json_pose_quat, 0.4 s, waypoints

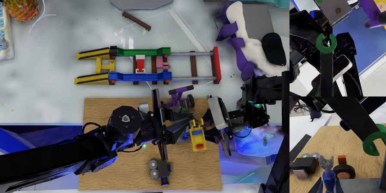R 206 -134 77, -17 97 -16, 98 15 -11, 11. L 219 -119 160, 32 -91 -26, 81 12 58, 12. Camera -5 -2 855, 37 -2 -93, -4 -100 1
{"right": {"position": [0.206, -0.134, 0.077], "rotation": [0.516, -0.522, -0.555, -0.391], "gripper": 0.011}, "left": {"position": [0.219, -0.119, 0.160], "rotation": [0.581, 0.641, 0.470, -0.176], "gripper": 0.012}}

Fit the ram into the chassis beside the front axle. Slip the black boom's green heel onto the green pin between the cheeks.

{"right": {"position": [0.206, -0.135, 0.068], "rotation": [0.515, -0.519, -0.559, -0.390], "gripper": 0.000}, "left": {"position": [0.222, -0.117, 0.150], "rotation": [0.576, 0.644, 0.471, -0.177], "gripper": 0.000}}
